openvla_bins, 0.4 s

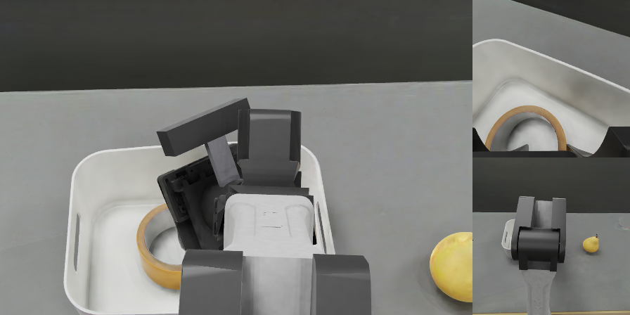R -37 87 811, -46 -3 89, 82 -38 42, 46. Camera 721, 0 -63 -78

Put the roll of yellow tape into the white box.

141 117 80 129 127 128 254
